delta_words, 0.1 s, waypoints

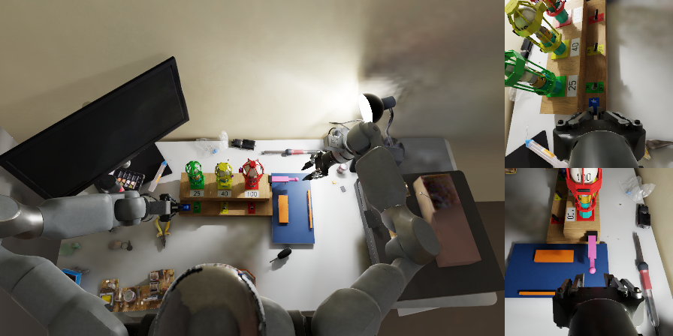R 212 1211 578, -50 87 0, 0 0 100, 38. L -227 1246 460, 36 87 34, 3 35 -94, 8. Camera 1305, 2 90 44, 100 -2 0

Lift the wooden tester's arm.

R right 1 tipaway 0 open 2 L right 2 down 2 away 6 tipnear 10 tipleft 6 close 8
